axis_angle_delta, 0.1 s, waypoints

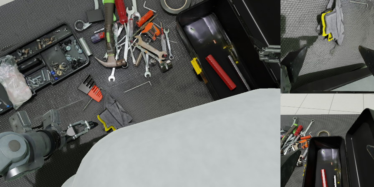R 293 -342 375, 77 19 -60, 23 -97 0, 101. L 190 171 139, 8 -52 -85, 20 -83 52, 81. Camera 98 32 1186, 15 -4 -99, -27 -96 0

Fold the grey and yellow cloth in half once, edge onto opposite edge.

done
